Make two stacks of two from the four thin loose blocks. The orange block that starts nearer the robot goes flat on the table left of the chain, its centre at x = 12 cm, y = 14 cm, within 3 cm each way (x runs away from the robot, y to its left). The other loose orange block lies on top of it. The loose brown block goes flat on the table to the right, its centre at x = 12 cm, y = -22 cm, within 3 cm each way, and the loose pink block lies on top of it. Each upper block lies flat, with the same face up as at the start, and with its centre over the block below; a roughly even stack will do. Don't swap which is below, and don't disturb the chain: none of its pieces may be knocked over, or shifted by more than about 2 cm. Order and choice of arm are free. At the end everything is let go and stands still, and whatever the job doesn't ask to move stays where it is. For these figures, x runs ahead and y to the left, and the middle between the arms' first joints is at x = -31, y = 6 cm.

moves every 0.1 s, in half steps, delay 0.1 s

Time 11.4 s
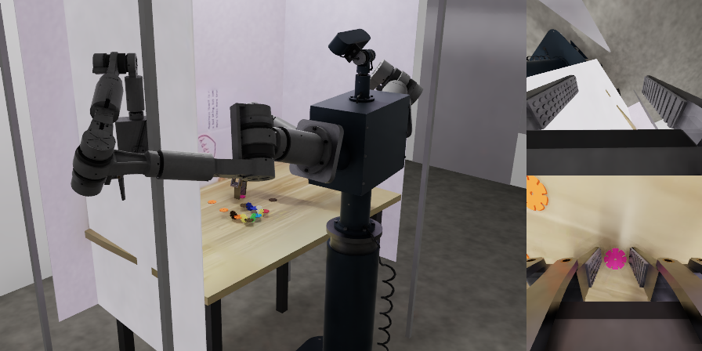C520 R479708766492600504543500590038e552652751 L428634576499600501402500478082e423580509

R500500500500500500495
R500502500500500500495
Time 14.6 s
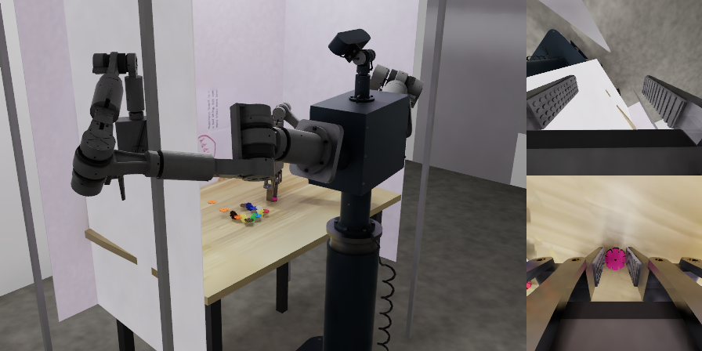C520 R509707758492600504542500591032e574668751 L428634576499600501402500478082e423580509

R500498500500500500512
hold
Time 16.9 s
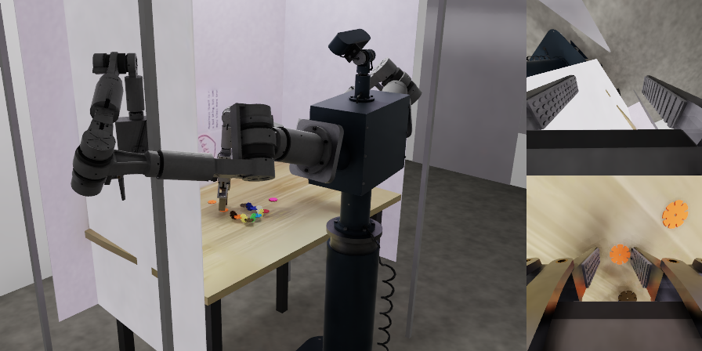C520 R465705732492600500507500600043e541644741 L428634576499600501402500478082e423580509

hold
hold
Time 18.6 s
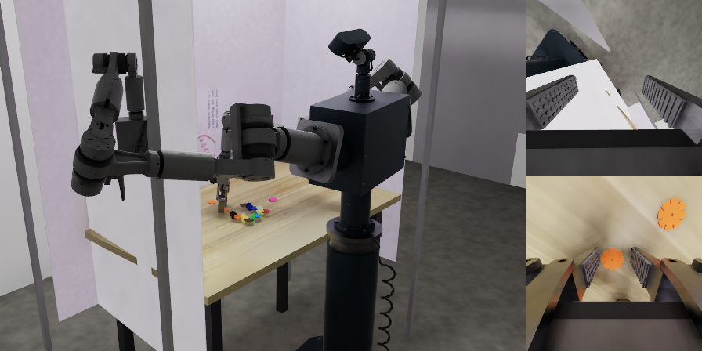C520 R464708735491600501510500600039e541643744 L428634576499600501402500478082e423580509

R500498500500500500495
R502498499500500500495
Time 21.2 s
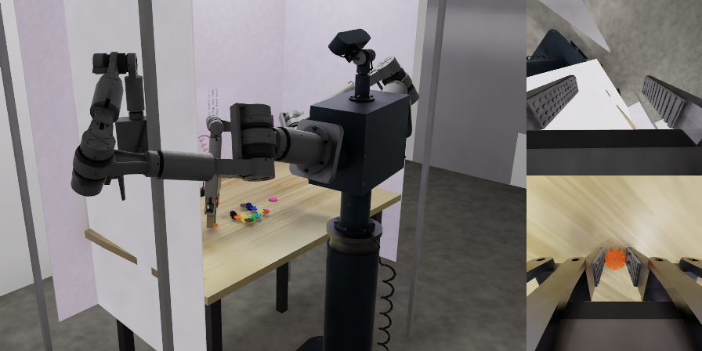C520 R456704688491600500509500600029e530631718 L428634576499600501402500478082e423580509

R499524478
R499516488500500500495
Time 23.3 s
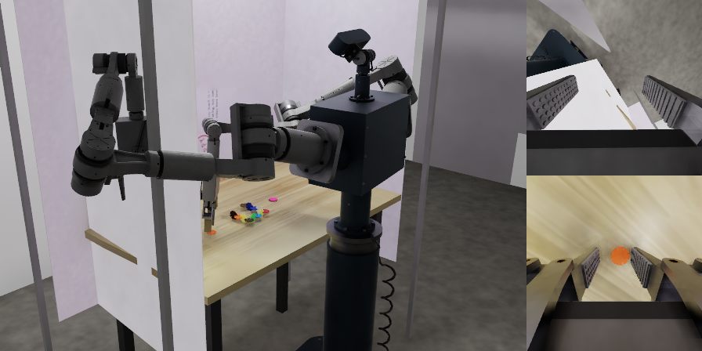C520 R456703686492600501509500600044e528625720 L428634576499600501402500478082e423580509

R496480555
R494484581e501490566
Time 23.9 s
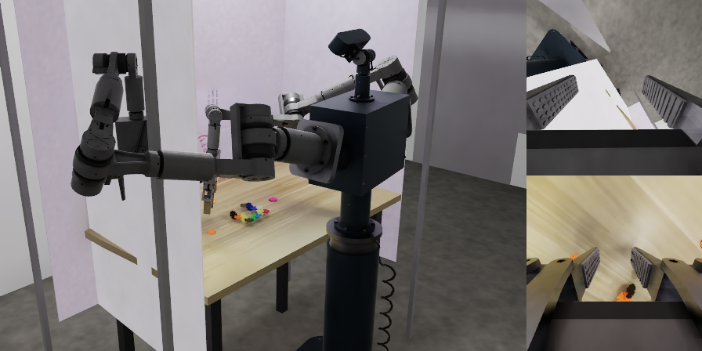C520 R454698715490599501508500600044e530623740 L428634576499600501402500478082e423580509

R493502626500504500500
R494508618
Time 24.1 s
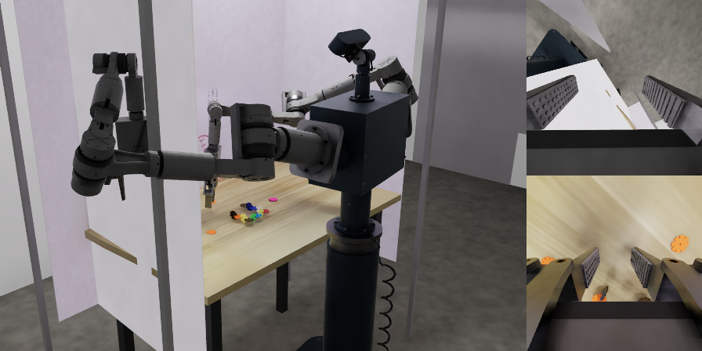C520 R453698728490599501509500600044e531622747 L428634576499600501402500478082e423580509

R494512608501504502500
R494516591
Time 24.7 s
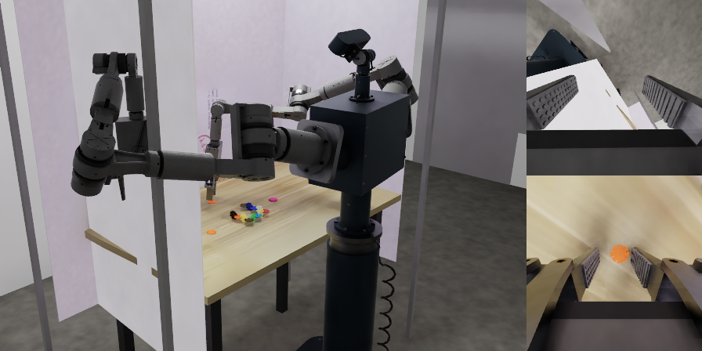C520 R452704752489599501511500599044e534620755 L428634576499600501402500478082e423580509

R501508504
hold
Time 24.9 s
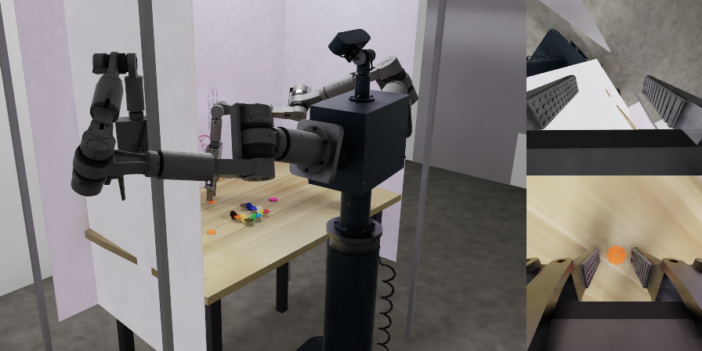C520 R452704752489599501511500599044e534620755 L428634576499600501402500478082e423580509

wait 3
R501510502
R502518503500502500500
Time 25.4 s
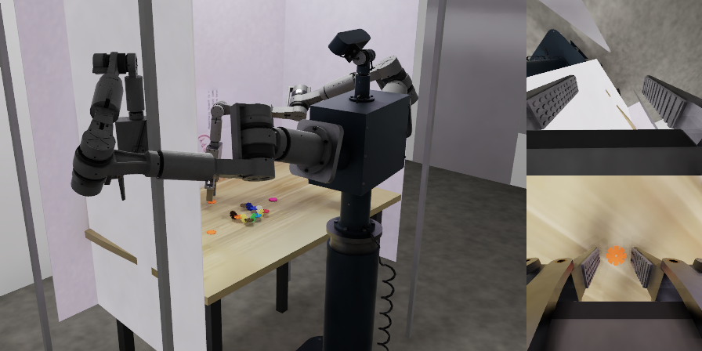C520 R452705753489599501511500599044e534621754 L428634576499600501402500478082e423580509

R501518502
R500516500
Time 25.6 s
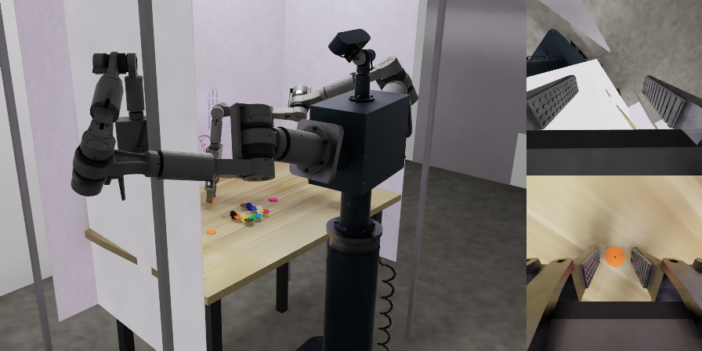C520 R452707753489599501512500599044e534621754 L428634576499600501402500478082e423580509

R502510499
R502506499
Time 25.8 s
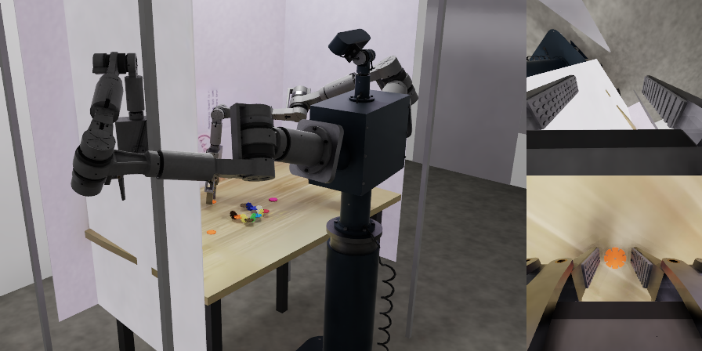C520 R452708753489599501512500599044e534622754 L428634576499600501402500478082e423580509

R500504500
hold
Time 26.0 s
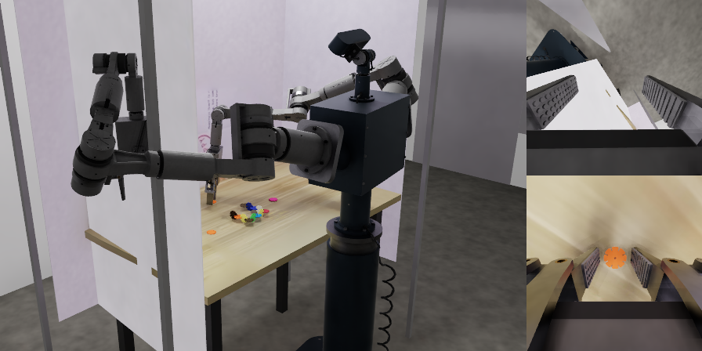C520 R452708753489599501512500599044e534622754 L428634576499600501402500478082e423580509

hold
hold
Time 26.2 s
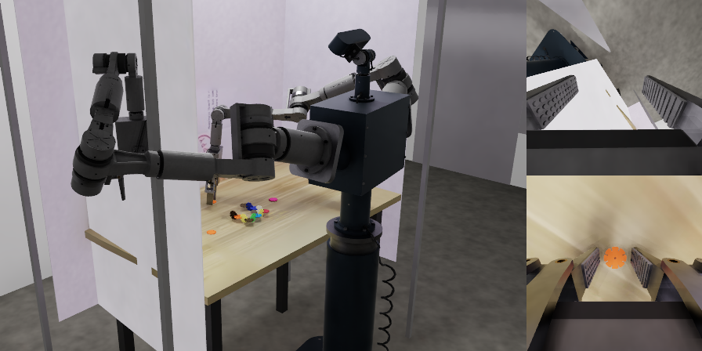C520 R452708753489599501512500599044e534622754 L428634576499600501402500478082e423580509

R500500500500502500495
R500500500500502500495
R499500498500500500495
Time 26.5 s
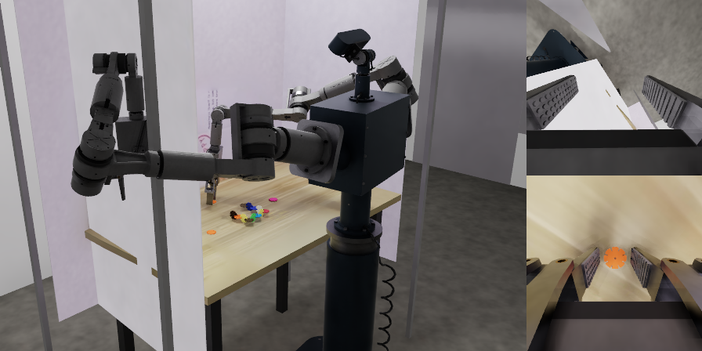C520 R452708753489599501512500599040e534622754 L428634576499600501402500478082e423580509

R500500500500500500495
R503502500500500500495
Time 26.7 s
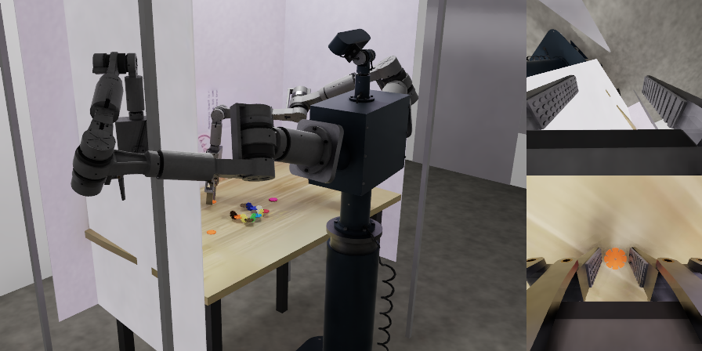C520 R452708753489599501513500599037e534622754 L428634576499600501402500478082e423580509

R502500499500500500495
R501502502500500500495
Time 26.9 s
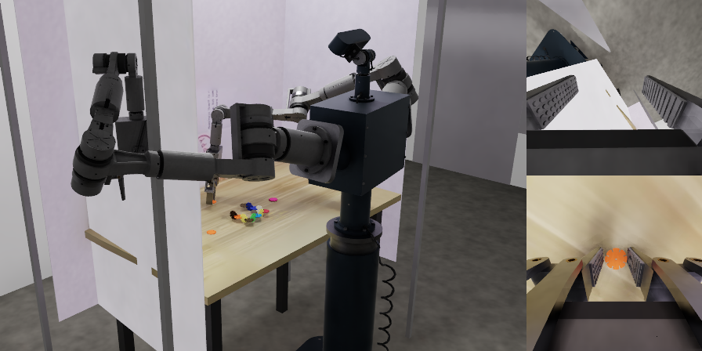C520 R451708752489599501512500599033e534622754 L428634576499600501402500478082e423580509

R500500500500500500495
R500500500500500500495
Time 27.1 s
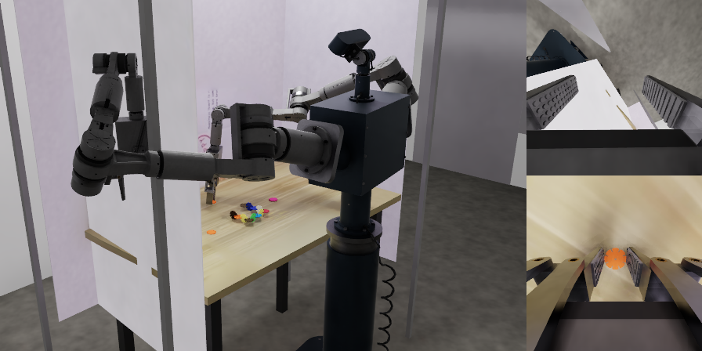C520 R451708753489599501512500599030e534622754 L428634576499600501402500478082e423580509

R500502500500500500495
R501500502500500500495
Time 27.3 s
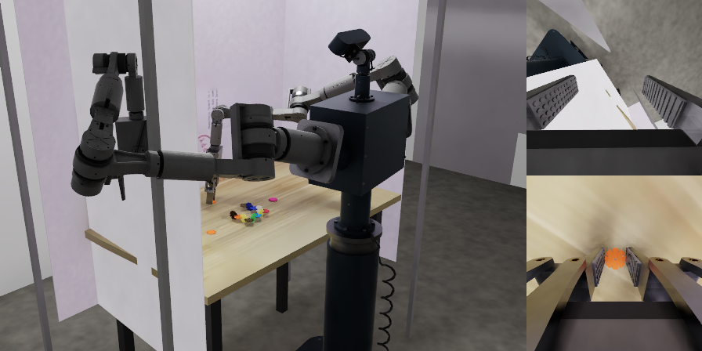C520 R451708753489599501512500599030e534622754 L428634576499600501402500478082e423580509

R500500500500500500495
R500500500500500500508
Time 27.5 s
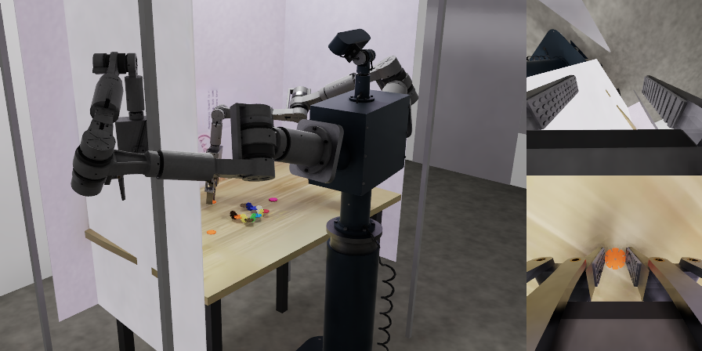C520 R451708753489599501512500599030e534622754 L428634576499600501402500478082e423580509

hold
hold
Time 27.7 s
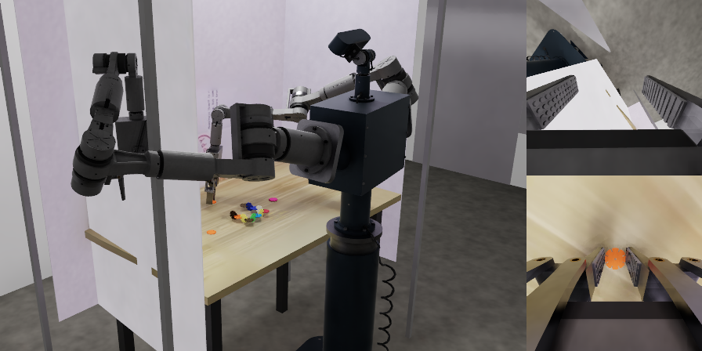C520 R451708753489599501512500599030e534622754 L428634576499600501402500478082e423580509

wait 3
R500492497
R501484494
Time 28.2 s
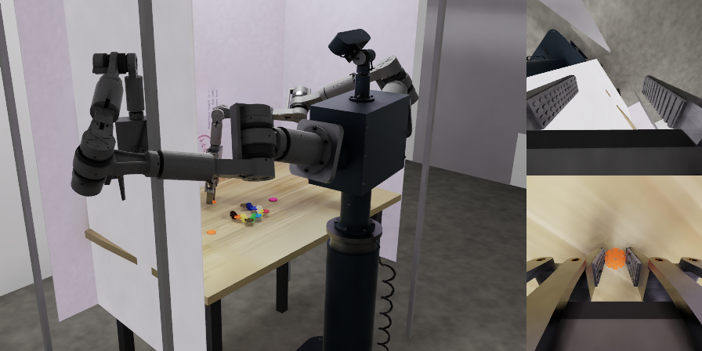C520 R452708752489599501512500599030e534622754 L428634576499600501402500478082e423580509

R501474474
R502466454
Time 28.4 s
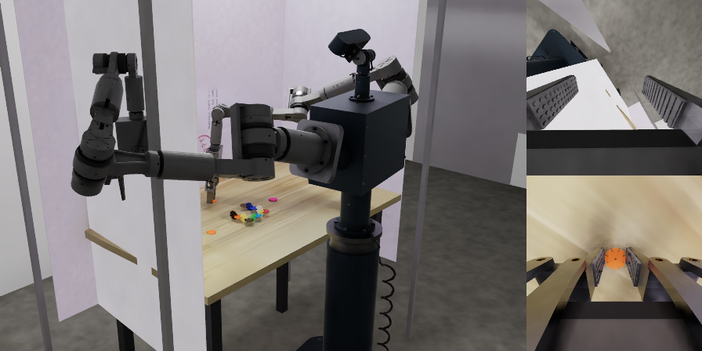C520 R452705751489599502513500599030e534622754 L428634576499600501402500478082e423580509

R502470427
R503474406
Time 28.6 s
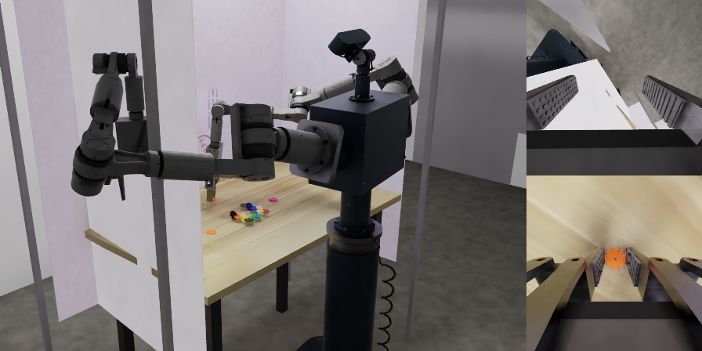C520 R453701743489599502513500599030e534623753 L428634576499600501402500478082e423580509

R505480388
R506488379
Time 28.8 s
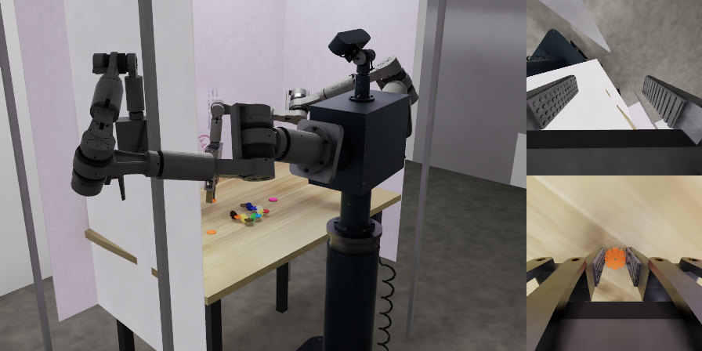C520 R453699731489599501513500599030e533624748 L428634576499600501402500478082e423580509

R506496375
R506500375
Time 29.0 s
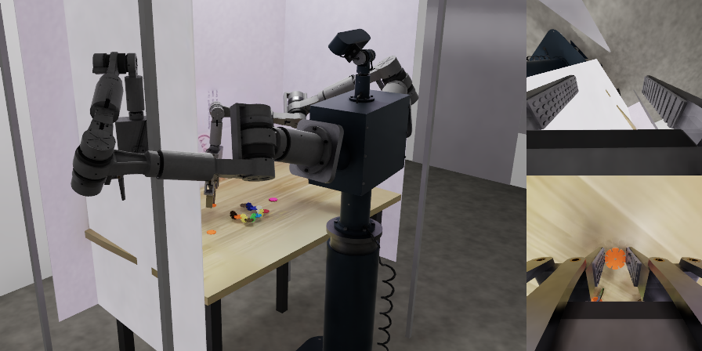C520 R455700718489599501513500599030e531625742 L428634576499600501402500478082e423580509

R506506382
R506512389
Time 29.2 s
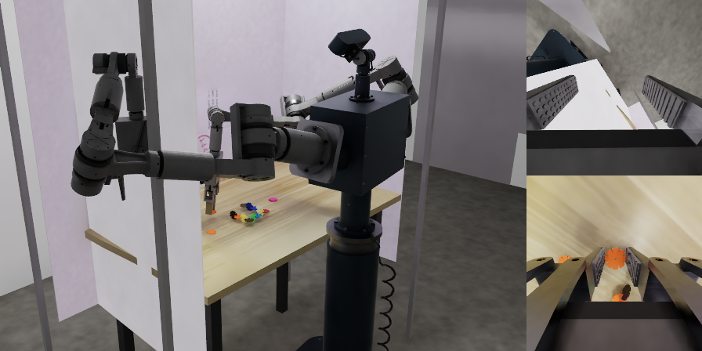C520 R455700705489599501513500599030e530626735 L428634576499600501402500478082e423580509

R506518406
R505522422
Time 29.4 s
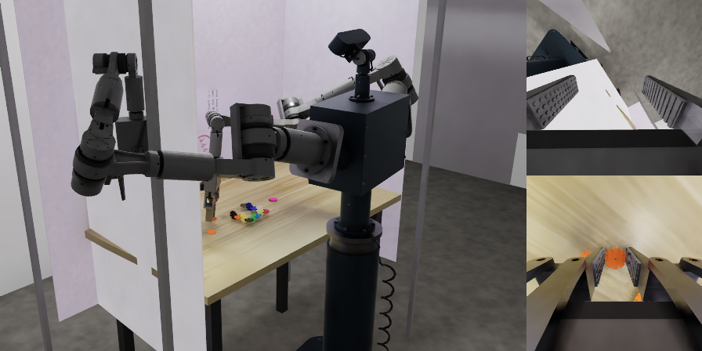C520 R456702694489599501512500599030e529627728 L428634576499600501402500478082e423580509

R504524450
R502522472
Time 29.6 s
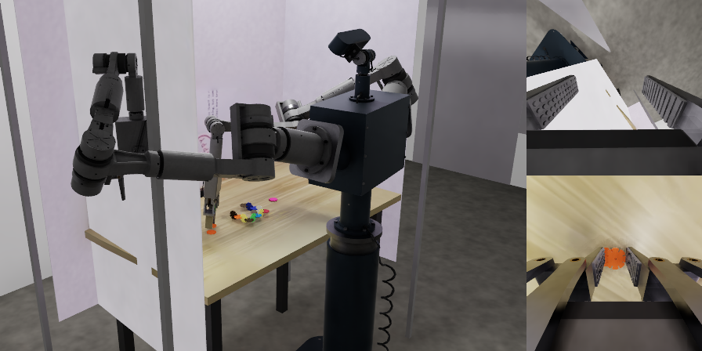C520 R457705689489599501512500599030e529627724 L428634576499600501402500478082e423580509

R501514487
R502508496e497490507
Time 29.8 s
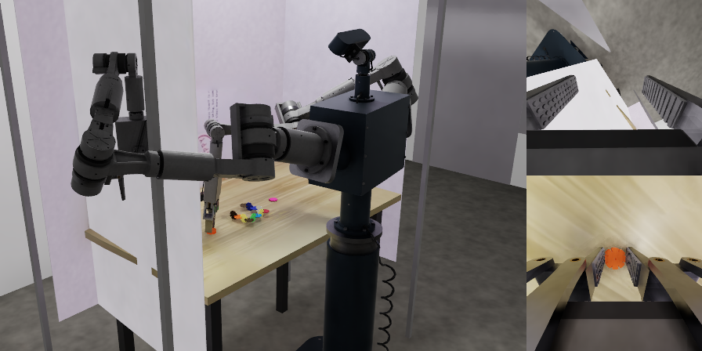C520 R456706688489599501512500599030e529627723 L428634576499600501402500478082e423580509

Re497488510
R498500504
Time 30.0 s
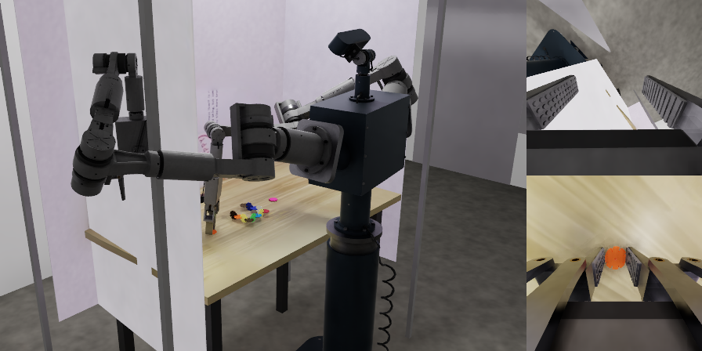C520 R457707687490599501512501599030e528626723 L428634576499600501402500478082e423580509

hold
hold
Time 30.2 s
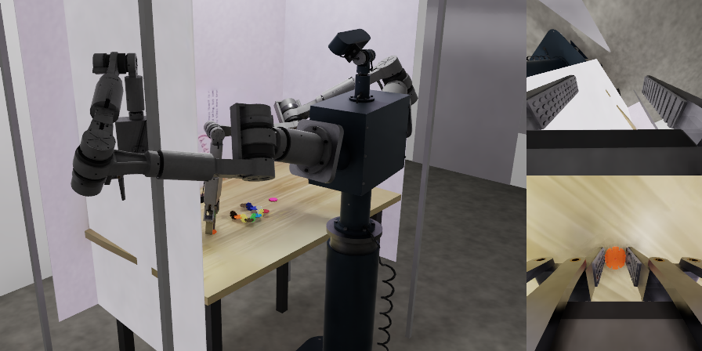C520 R457707687490599501512501599030e528626723 L428634576499600501402500478082e423580509

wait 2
R500498500500500500516
R500498500500500500516
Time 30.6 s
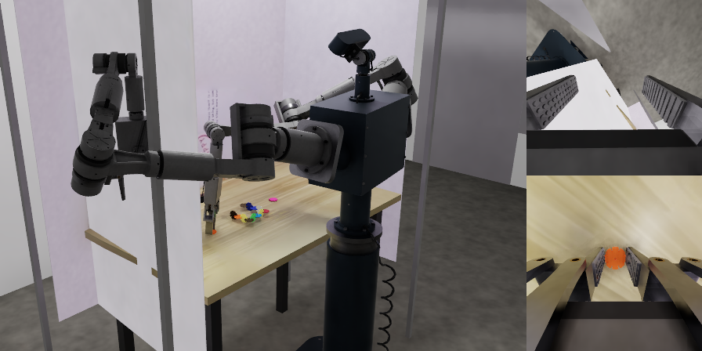C520 R457707687490599501512501599033e528626723 L428634576499600501402500478082e423580509

R500498500500500500512
R500496500
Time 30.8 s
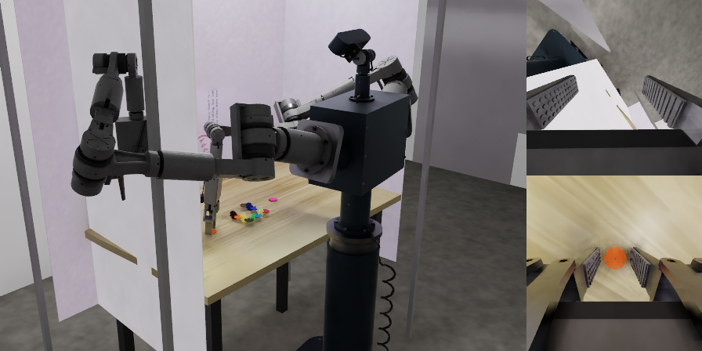C520 R457707687489599501512501599044e528626723 L428634576499600501402500478082e423580509

R500484500
R500474500e492478513
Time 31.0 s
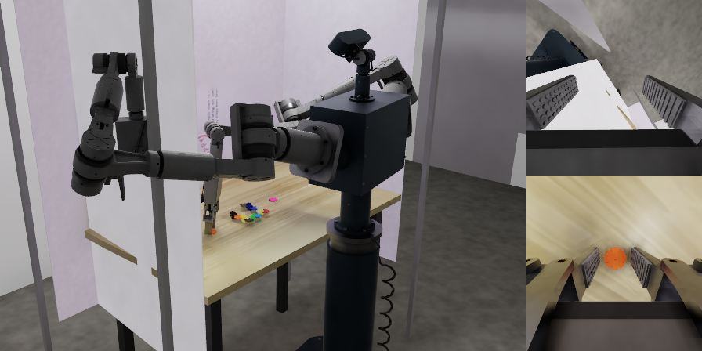C520 R457706687489599501512500599044e528625724 L428634576499600501402500478082e423580509

R500458500e490470517
R498444504
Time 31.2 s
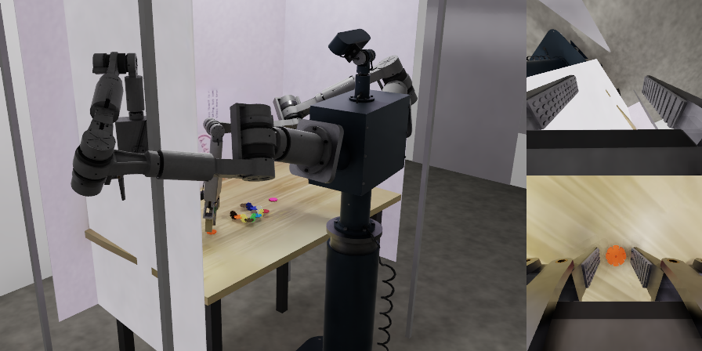C520 R457702687490599501512500599044e527622725 L428634576499600501402500478082e423580509

R496442501
R497446502
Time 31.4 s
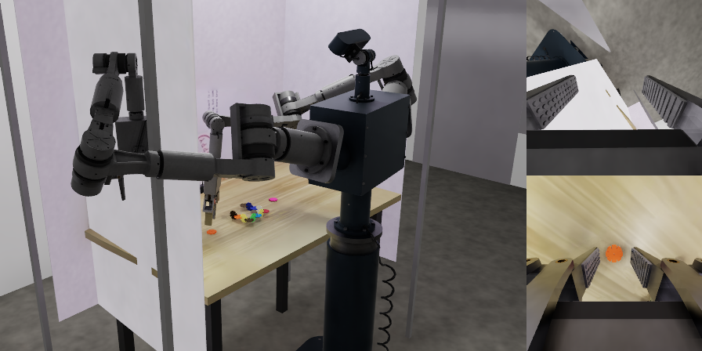C520 R457696687490599501512500599044e526619726 L428634576499600501402500478082e423580509

R498462501
R498478501
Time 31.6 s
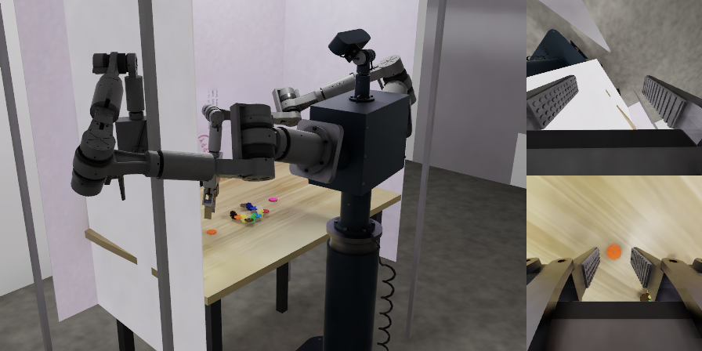C520 R456691687489599501512500599044e525617727 L428634576499600501402500478082e423580509

R500488500
Re497490507
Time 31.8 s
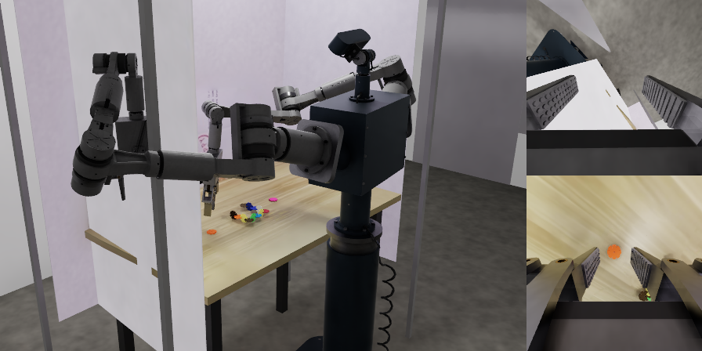C520 R456690688489599501512500599044e525616727 L428634576499600501402500478082e423580509

Re499490506
hold
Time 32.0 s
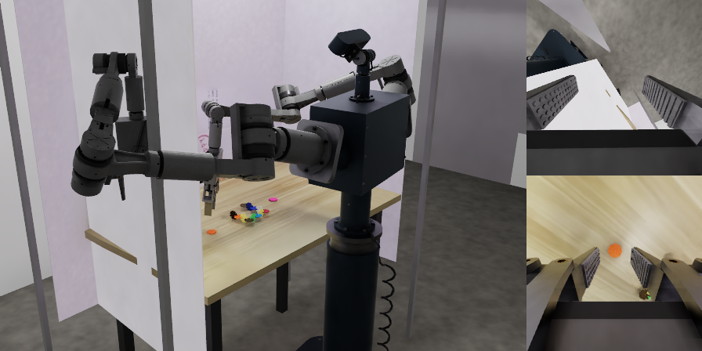C520 R457690687490599501512500599044e525616727 L428634576499600501402500478082e423580509

hold
hold
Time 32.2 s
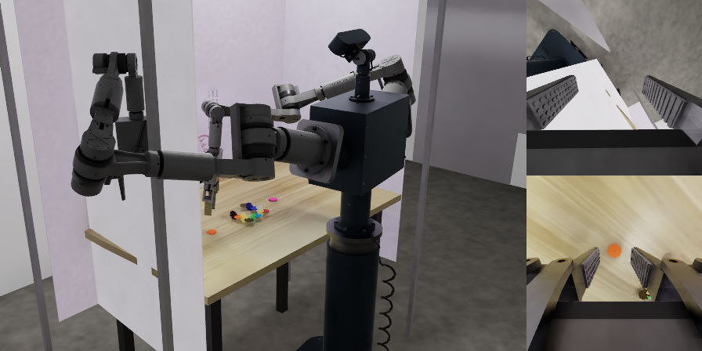C520 R457690687490599501512500599044e525616727 L428634576499600501402500478082e423580509

hold
hold
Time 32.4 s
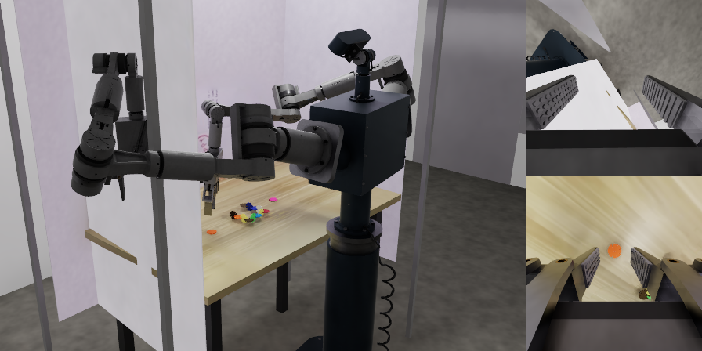C520 R457690687490599501512500599044e525616727 L428634576499600501402500478082e423580509

hold
hold
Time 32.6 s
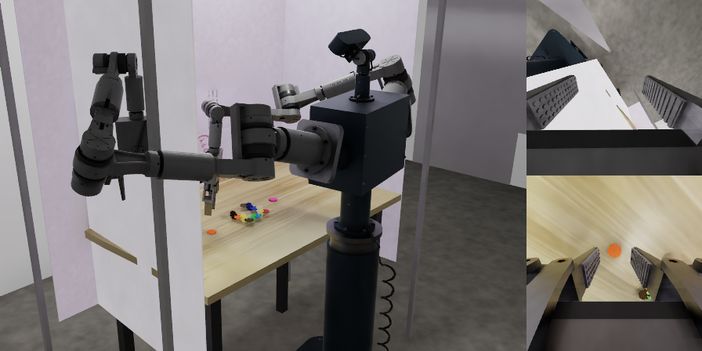C520 R457690687490599501512500599044e525616727 L428634576499600501402500478082e423580509

hold
hold
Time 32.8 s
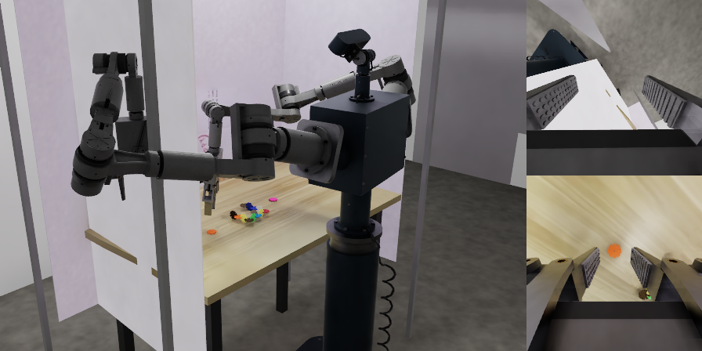C520 R457690687490599501512500599044e525616727 L428634576499600501402500478082e423580509

hold
hold
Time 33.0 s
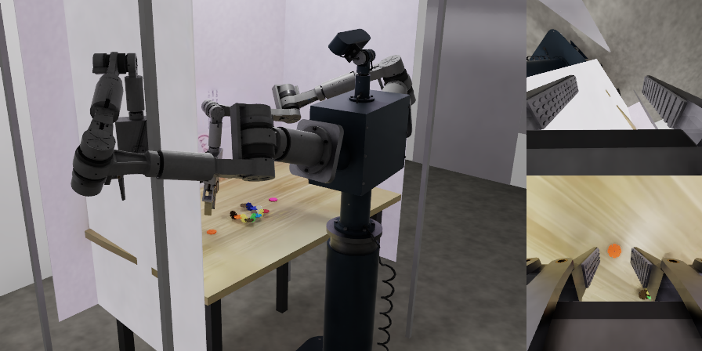C520 R457690687490599501512500599044e525616727 L428634576499600501402500478082e423580509

hold
hold
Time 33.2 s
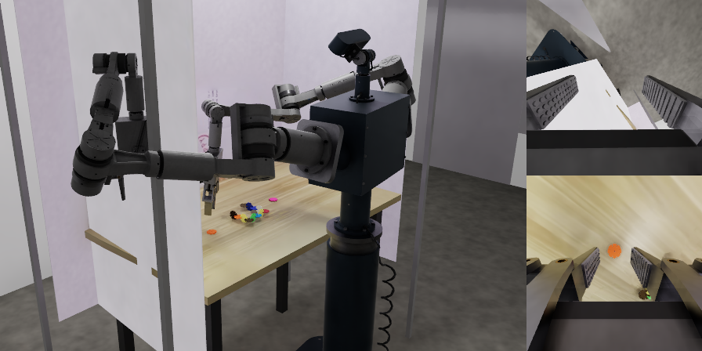C520 R457690687490599501512500599044e525616727 L428634576499600501402500478082e423580509

done
